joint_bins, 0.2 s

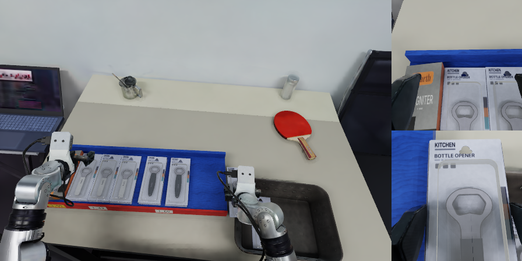R joints -39 -36 6 -6 88 68 -57, 363 -162 86, 70 2 -71, 3 -100 1, 68. L joints -42 71 -2 15 -63 59 1, 382 338 169, 81 8 -58, 6 -100 -7, 79. Camera 23 -37 774, 63 4 -78, 9 -100 3

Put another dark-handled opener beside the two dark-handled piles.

117 126 122 129 157 138 102 200 128 128 128 128 128 128 128 255
